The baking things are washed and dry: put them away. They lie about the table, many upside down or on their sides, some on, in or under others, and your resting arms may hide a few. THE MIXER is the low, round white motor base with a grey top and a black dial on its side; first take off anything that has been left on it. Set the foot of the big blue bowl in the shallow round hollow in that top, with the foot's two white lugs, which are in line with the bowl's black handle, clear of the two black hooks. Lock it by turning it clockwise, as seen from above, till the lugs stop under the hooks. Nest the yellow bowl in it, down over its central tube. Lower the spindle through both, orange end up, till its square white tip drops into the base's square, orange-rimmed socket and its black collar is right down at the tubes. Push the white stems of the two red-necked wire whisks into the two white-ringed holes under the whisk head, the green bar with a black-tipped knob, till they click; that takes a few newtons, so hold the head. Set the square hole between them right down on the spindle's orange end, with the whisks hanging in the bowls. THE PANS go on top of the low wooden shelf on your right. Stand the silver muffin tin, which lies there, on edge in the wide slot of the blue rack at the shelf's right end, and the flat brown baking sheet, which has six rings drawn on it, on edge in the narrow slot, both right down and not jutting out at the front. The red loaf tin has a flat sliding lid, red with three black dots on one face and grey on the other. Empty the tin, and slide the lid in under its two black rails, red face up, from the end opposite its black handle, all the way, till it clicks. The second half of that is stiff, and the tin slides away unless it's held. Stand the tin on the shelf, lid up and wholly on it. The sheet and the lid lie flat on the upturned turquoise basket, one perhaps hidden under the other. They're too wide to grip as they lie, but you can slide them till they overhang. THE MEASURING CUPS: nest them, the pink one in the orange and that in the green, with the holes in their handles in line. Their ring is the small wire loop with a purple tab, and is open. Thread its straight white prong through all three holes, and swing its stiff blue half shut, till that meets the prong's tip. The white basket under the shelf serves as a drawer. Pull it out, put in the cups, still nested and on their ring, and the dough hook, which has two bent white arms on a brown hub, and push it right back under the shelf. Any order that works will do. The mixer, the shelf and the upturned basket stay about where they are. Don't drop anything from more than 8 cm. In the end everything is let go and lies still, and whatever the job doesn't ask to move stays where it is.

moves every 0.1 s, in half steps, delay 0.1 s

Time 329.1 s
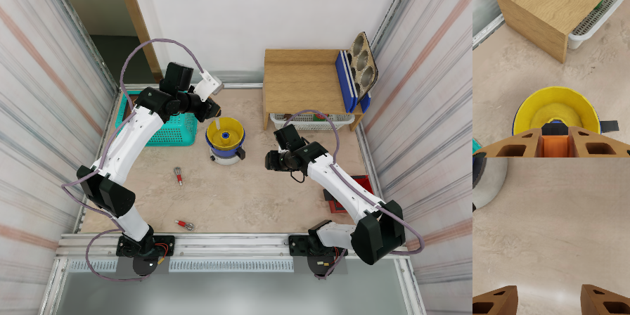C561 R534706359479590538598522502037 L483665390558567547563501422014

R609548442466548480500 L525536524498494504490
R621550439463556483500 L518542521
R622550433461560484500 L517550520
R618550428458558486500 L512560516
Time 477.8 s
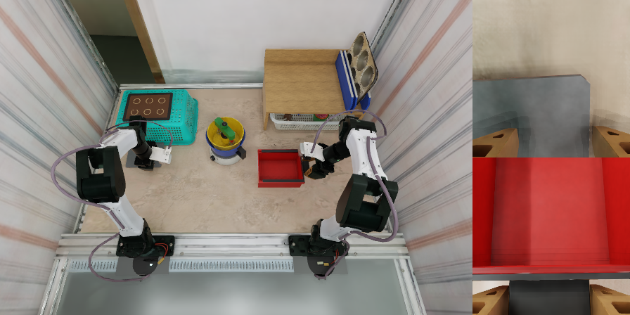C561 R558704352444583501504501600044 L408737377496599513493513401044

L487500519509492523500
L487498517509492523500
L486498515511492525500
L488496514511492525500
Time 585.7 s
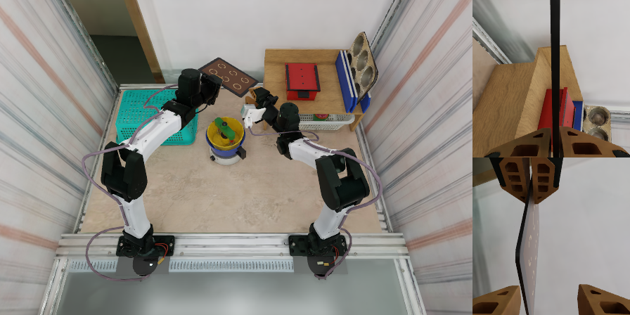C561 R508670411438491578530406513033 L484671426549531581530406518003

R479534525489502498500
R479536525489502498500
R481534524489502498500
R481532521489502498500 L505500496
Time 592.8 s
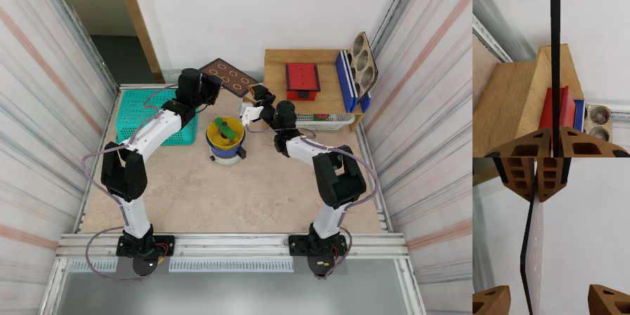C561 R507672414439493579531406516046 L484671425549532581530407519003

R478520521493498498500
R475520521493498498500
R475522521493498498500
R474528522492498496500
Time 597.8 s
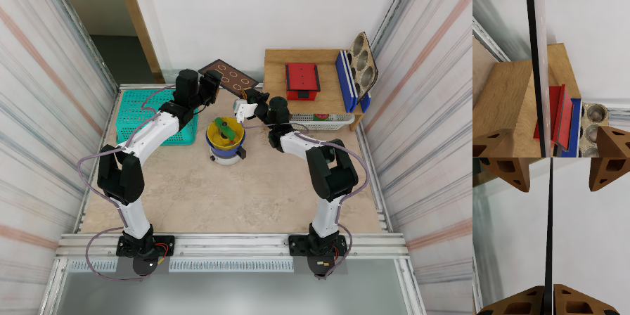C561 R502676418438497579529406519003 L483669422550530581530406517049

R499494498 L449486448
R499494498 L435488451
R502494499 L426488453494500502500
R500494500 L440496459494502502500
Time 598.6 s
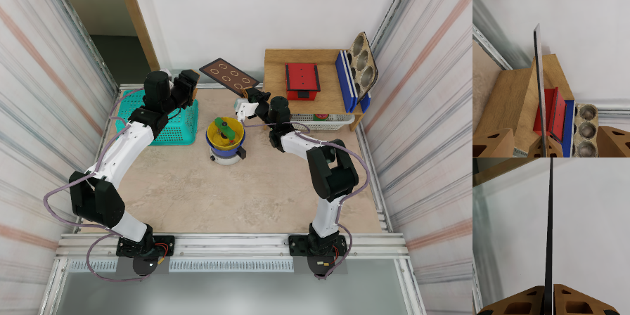C561 R505674419440496580533408520003 L464658410547529583532406515049

R572428497484516522499 L457546445485514531500
R566440499483514520499 L464556447482514530500
R570448501478516521499 L461560447482516533500
R575448504477516522499 L457562445482516536500
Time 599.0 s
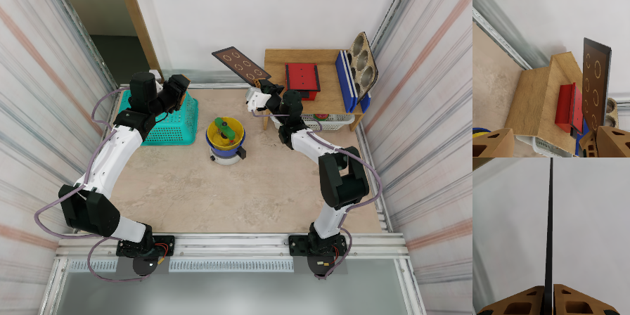C561 R515663419446492584544413520003 L456658404546537581545412516049

R566452502480516520499 L462558448484514532500
R571450502479516523499 L457556442483514535500
R574454500477518527499 L451558437483516537500
R583462501474520529499 L442562431481516541500
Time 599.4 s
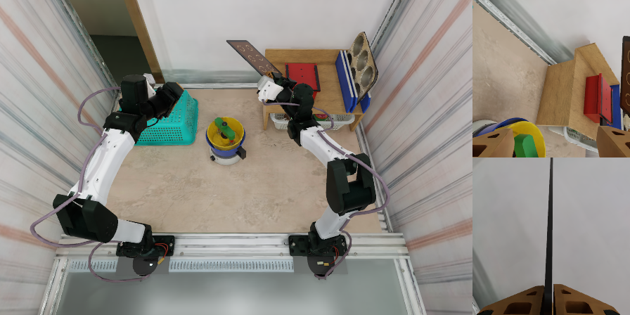C561 R525657421453494588555420523003 L449662398542547577559421516049

R587466501472522530499 L440564428480518544500
R584472500474522532499 L443566425479518545500
R583480499474522532499 L442566424479520545500
R582484497474522532499 L442566424479518545500
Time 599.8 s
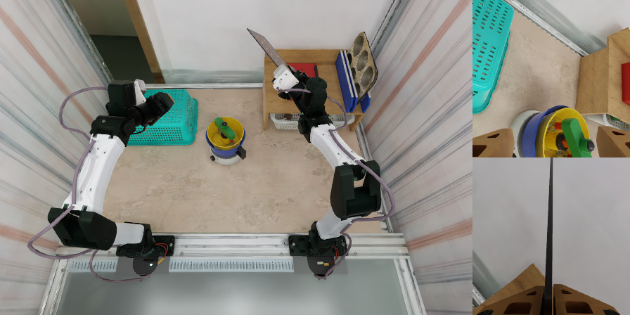C561 R540652422465498594570433524003 L438666389534560572577438515049

R581486495472524533499 L437564424480518547500
R579482497475524533499 L437566424478518548500
R580482494475522533499 L434566424478516548500
R581482493475522533499 L432568424477514549500
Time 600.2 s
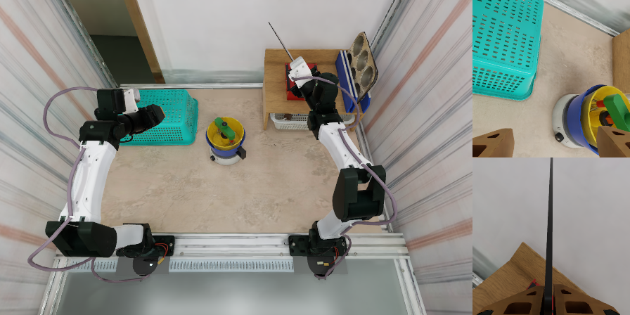C561 R552652424476504597582448523003 L429670380526569568590457509049

R581484493475522533499 L430566422477514549500
R577484490475522533499 L433564425478514548500
R576484489475522533499 L434562427479512545500
R576488489475522533499 L442558434478512541500
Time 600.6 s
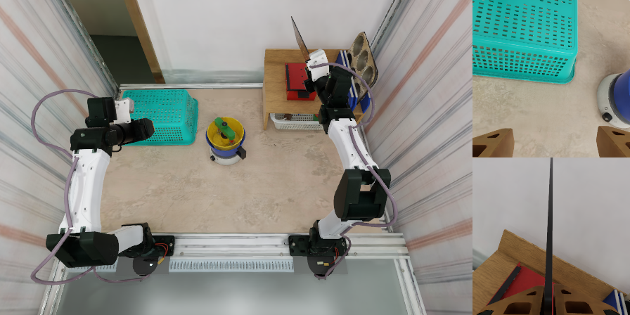C561 R563650425485510598591462518003 L420674372515575564597476506049

R577494490474522532499 L446554440480510537500
R577500493472522533499 L458548449481508529500
R575510497470522534499 L464546454482506523500
R576522502466522535499 L476540463483504517500
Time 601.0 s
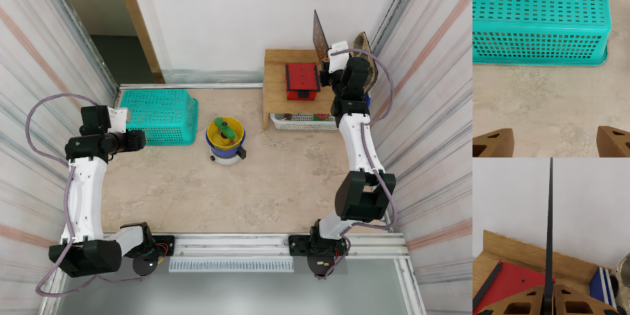C561 R575644424494514599597477509003 L412677366504579561600493501049

R578538505463520534499 L483536470484502512500
R575552504464518532499 L489534475485500506500
R573558501466514528499 L492532476487498502500
R556558499473508520499 L493532478486496501500
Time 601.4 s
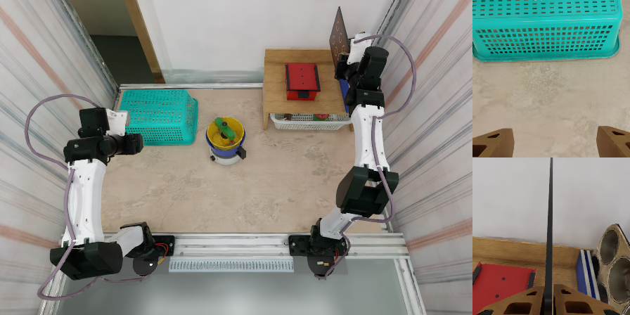C561 R588643425503523597600492499003 L410678364501580560600500498049

R543552498477502517499 L495532479487496499500
R530548498484498512499 L496530481487496499500
R529542499487496509499 L496530481487496499500
R530540500489494505499 L495524484490496500500
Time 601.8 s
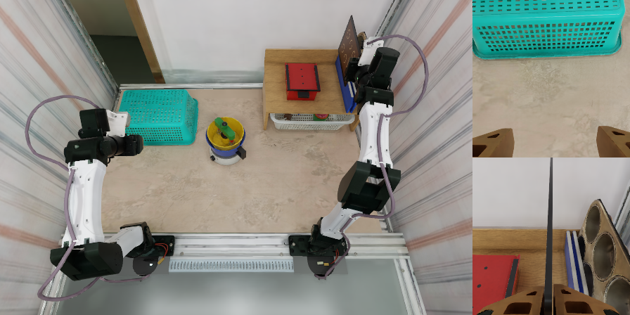C561 R598648424507530595600499493003 L410680363501581558600500499049

R531542502491494504499 L496516488493498500500
R528544504490492503499 L498508494
R522542503491492501499
R516538505493492500499
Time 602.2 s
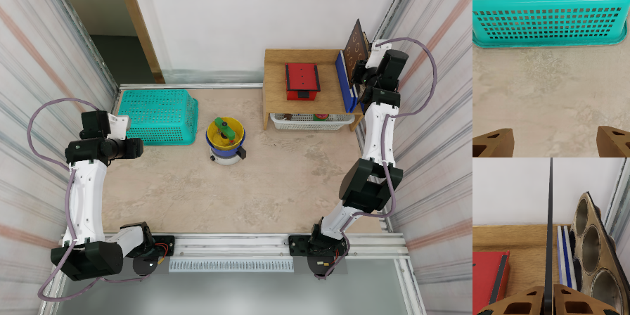C561 R603650424507531595600501493003 L409682362500583556600500500049

R508532504494492499499
R506532505494492499499
R509534506494492499499
R512538506494492499499
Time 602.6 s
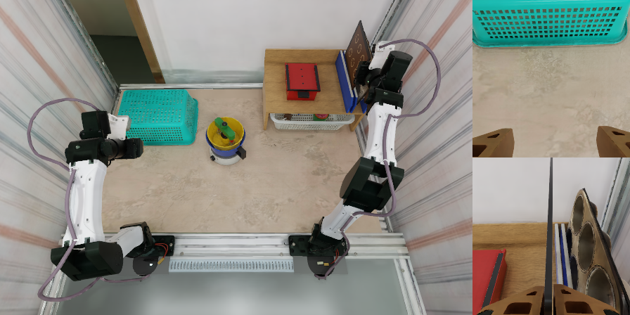C561 R605651424506531595600502493003 L409682362500583555600500500049

R515540507493494498499
R512540506493494498499
R506538505493492498499
R502538506493492498499
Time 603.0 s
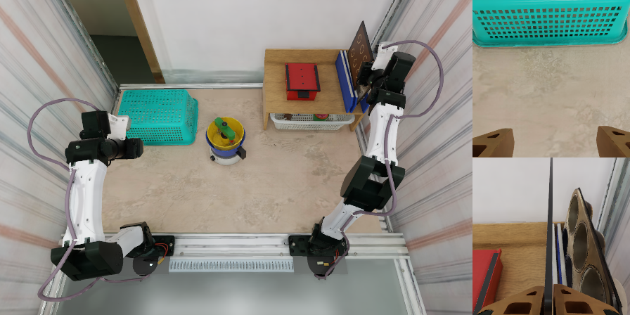C561 R608651424506531595600501493003 L409682362500583555600500500049

R499536506493492500499
R499536506493494500499
R499536506493494500499
R499536506492494499499
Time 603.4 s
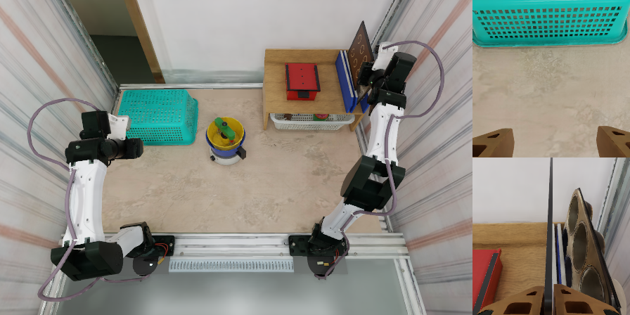C561 R608652424505531595600501494003 L409682362500583555600500500049

R501532504493494500499
R500522503494496499499
R499512498
hold
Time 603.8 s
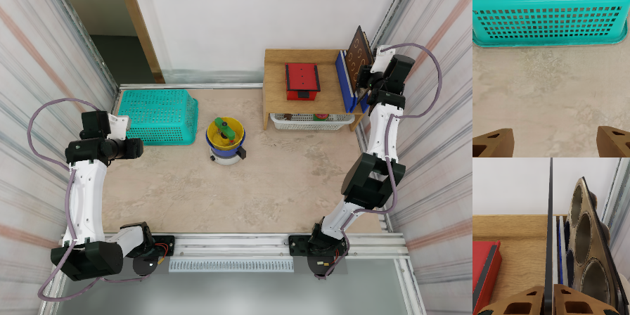C561 R608656425503534594600501496003 L409682362500583555600500500049

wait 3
R502500499
R507504500
R510506500
R514508502
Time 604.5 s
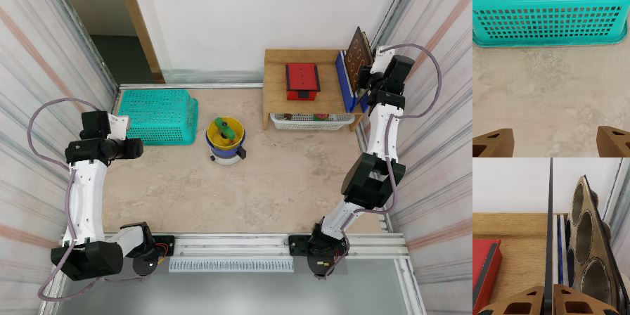C561 R608656425503534594600501497003 L409682362500583555600500500049

R515512504
R515514507
R513514508500502500499
R513512508
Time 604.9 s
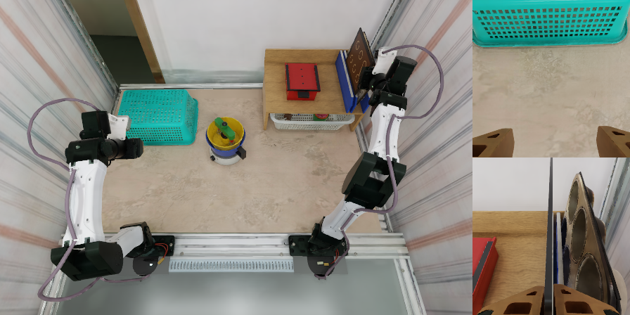C561 R610658424503535594600501496003 L409682362500583555600500500049

R510508507
R509502506
R508500507
R506498505
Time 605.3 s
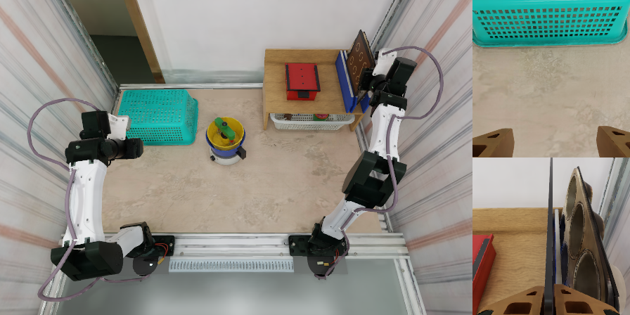C561 R611659425503535594600501496003 L409682362500583555600500500049

R505498506
R505498506
R504500505
R504500502
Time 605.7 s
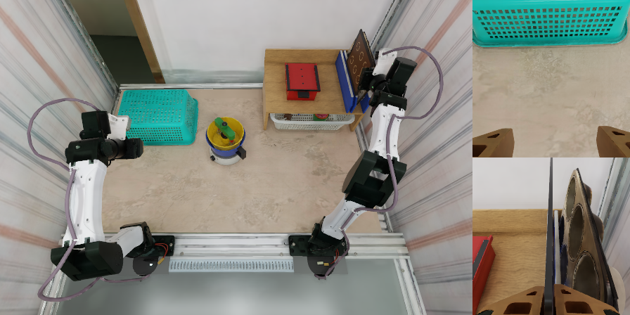C561 R611659425504535594600501496003 L409682362500583555600500500049

hold
hold
hold
hold
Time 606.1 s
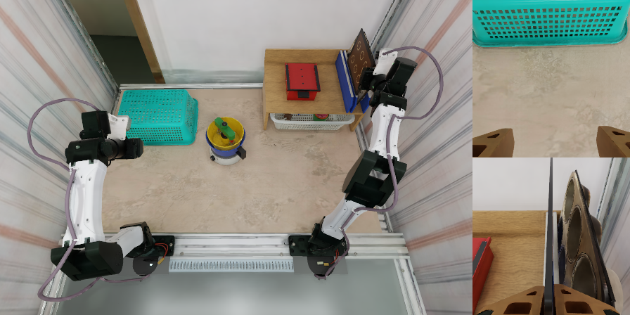C561 R612659425504534594600501496003 L409682362500583555600500500049

hold
R500504500
R500508500
R500512500
R500512500
R500508500
R500504500
